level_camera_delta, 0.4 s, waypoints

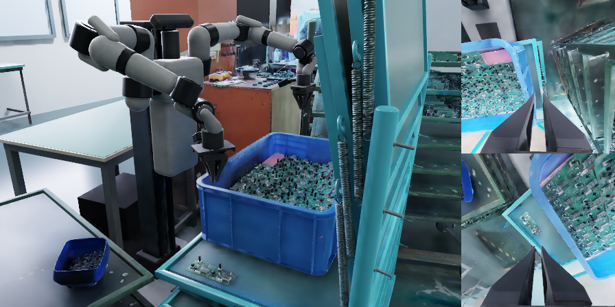R -44 408 929, 2 100 1, 92 -2 40, 10. L 299 353 1542, 3 100 2, 62 -4 79, 14. Camera 666, 0 34 94, 100 0 0

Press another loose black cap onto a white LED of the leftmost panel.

R506489508500501499500 L500500500500500500499
